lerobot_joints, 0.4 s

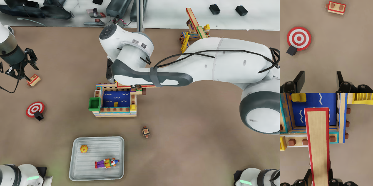R joints 36 49 28 -66 -29 96 -26, 444 7 162, 2 -28 -96, 100 5 0, 31. L joints -24 -15 18 -142 6 127 -79, 439 496 241, -1 -1 -100, 94 -33 0, 58. Camera 11 -1 904, 45 0 -89, 2 -100 1
{"right_j1.pos": 36.3, "right_j2.pos": 49.0, "right_j3.pos": 27.7, "right_j4.pos": -66.1, "right_j5.pos": -29.4, "right_j6.pos": 95.6, "right_j7.pos": -26.5, "right_grip.pos": 36, "left_j1.pos": -23.8, "left_j2.pos": -14.6, "left_j3.pos": 18.1, "left_j4.pos": -141.9, "left_j5.pos": 5.8, "left_j6.pos": 127.1, "left_j7.pos": -79.1, "left_grip.pos": 66}

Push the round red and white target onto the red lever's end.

{"right_j1.pos": 35.5, "right_j2.pos": 48.2, "right_j3.pos": 28.3, "right_j4.pos": -67.0, "right_j5.pos": -28.1, "right_j6.pos": 96.1, "right_j7.pos": -27.0, "right_grip.pos": 0, "left_j1.pos": -23.8, "left_j2.pos": -14.6, "left_j3.pos": 18.1, "left_j4.pos": -141.9, "left_j5.pos": 5.8, "left_j6.pos": 127.1, "left_j7.pos": -79.1, "left_grip.pos": 66}
